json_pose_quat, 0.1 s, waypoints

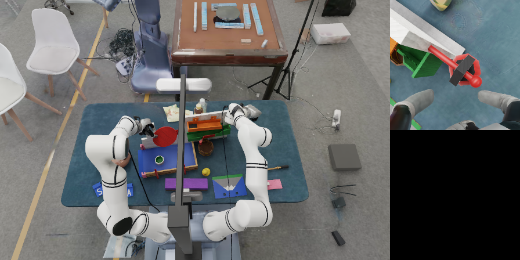R 557 -310 230, 11 33 -94, 68 -72 -17, 53, tips 0 89 132, -12 135 153, -15 79 83, -30 81 74, -49 81 77. L 424 150 298, -21 -72 -66, 86 19 -47, 3, tips 1 97 112, 26 105 139, 27 71 84, 38 80 72, 51 86 60. Camera -151 -24 1290, 52 -2 -85, -4 -100 0
{"right": {"position": [0.557, -0.310, 0.230], "rotation": [0.136, -0.920, -0.351, -0.114], "gripper": 0.053, "thumb": [0.000, 0.089, 0.132], "index": [-0.012, 0.135, 0.153], "middle": [-0.015, 0.079, 0.083], "ring": [-0.030, 0.081, 0.074], "little": [-0.049, 0.081, 0.077]}, "left": {"position": [0.424, 0.150, 0.298], "rotation": [0.124, 0.503, 0.760, -0.391], "gripper": 0.003, "thumb": [0.001, 0.097, 0.112], "index": [0.026, 0.105, 0.139], "middle": [0.027, 0.071, 0.084], "ring": [0.038, 0.080, 0.072], "little": [0.051, 0.086, 0.060]}}

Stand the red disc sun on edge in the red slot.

{"right": {"rotation": [0.142, -0.917, -0.355, -0.114], "gripper": 0.061, "thumb": [0.000, 0.090, 0.131], "index": [-0.012, 0.133, 0.153]}, "left": {"position": [0.458, 0.140, 0.286], "rotation": [0.111, 0.558, 0.755, -0.326], "gripper": 0.000}}
